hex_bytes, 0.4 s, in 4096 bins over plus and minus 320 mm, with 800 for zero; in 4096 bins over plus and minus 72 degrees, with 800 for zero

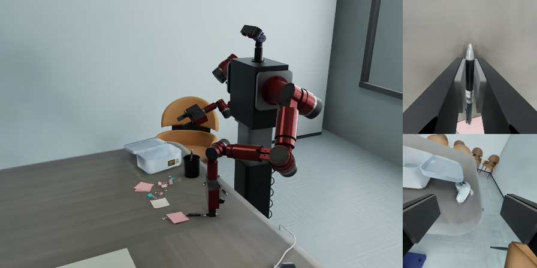R -121 751 2263, -87 38 -31, -43 -27 86, 78. L 46 874 1411, 0 100 0, 7 0 -100, 9. Camera 890, 0 34 94, 100 0 0

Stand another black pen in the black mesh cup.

8008008008008008000198047FA7A3800800800FFF
